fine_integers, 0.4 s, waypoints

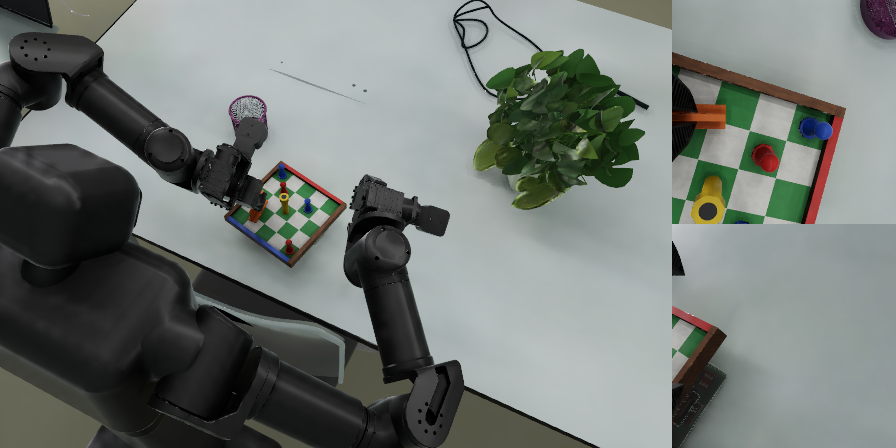R 466 -233 163, 40 40 -83, -87 -13 -48, 70. L 406 -21 111, 34 2 -94, 6 -100 0, 6. Camera -166 -492 1236, 46 23 -86, 44 -90 0
46552,-23326,16282,-20014,15739,-883,6975,40630,-2069,11063,-30839,-883,-5458,591

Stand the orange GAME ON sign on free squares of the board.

46536,-23306,16260,-20036,15739,-903,6962,40767,-1991,11032,-30823,-1052,-5474,1634
